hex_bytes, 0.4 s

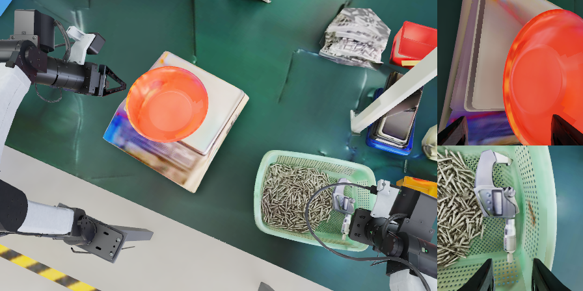R 335 736 35, 13 95 27, 96 -5 -28, 31. L -253 665 348, 57 79 21, 80 -49 -33, 63. Camera 875, 0 96 28, 100 0 0

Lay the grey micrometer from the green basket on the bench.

7767F7A0B7A37007EFB208097F09978038067FD5F9
